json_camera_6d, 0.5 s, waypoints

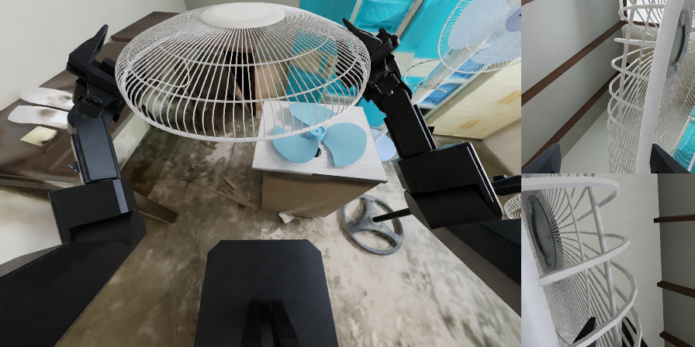R 152 -265 270, -81 -28 -52, 58 -47 -66, 15. L -251 -232 269, 78 -43 -46, 61 33 72, 53. Base. Camera 483, 0 -50 -87
{"right": {"position": [0.152, -0.265, 0.270], "rotation": [0.060, 0.837, -0.544, 0.582, -0.472, -0.662], "gripper": 0.015}, "left": {"position": [-0.251, -0.232, 0.269], "rotation": [0.155, 0.842, -0.517, 0.609, 0.331, 0.721], "gripper": 0.053}, "base": [0.000, 0.000, 0.000]}

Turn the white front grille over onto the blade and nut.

{"right": {"position": [0.161, -0.258, 0.281], "rotation": [-0.080, 0.837, -0.541, 0.603, -0.392, -0.695], "gripper": 0.000}, "left": {"position": [-0.335, -0.207, 0.298], "rotation": [0.334, 0.723, -0.605, 0.598, 0.334, 0.729], "gripper": 0.059}, "base": [0.000, 0.000, 0.003]}
